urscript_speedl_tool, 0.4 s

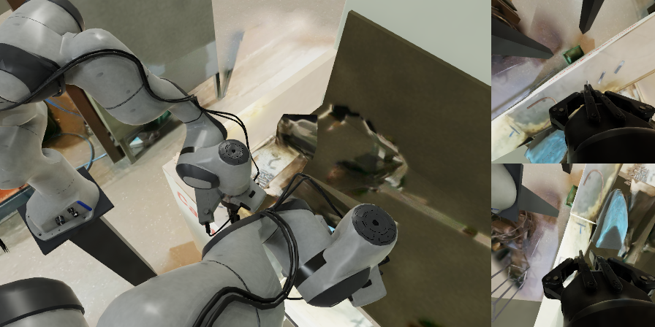R 189 809 180, 0 100 0, 45 0 89, 22. L -48 957 406, -6 100 -1, -19 0 98, 4. Camera 972, 0 85 52, 100 1 0

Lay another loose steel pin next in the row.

speedl(in_tool([0.000, 0.000, 0.000, 0.00, 0.00, 0.00]), a=5) # right
rq_move(192) # right
speedl(in_tool([-0.001, -0.001, -0.002, 0.00, 0.01, 0.00]), a=5) # left
rq_move(197) # left
